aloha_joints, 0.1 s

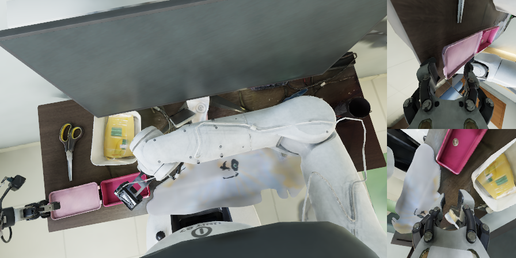R joints -7 -85 -4 -95 -21 -32 73, 267 118 133, -9 23 -97, 82 57 6, 29. L joints -91 20 114 -59 -32 -43 -78, 219 477 34, 3 -71 -70, 3 -70 71, 60. Camera 218 -3 902, 19 -4 -98, -20 -98 0
[-1.592, 0.349, 1.998, -1.031, -0.561, -0.757, -1.359, 0.50, -0.126, -1.476, -0.074, -1.662, -0.372, -0.560, 1.266, 0.24]

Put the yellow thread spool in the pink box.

[-1.592, 0.349, 1.998, -1.031, -0.561, -0.757, -1.359, 0.50, -0.142, -1.475, -0.068, -1.647, -0.397, -0.586, 1.266, 0.25]
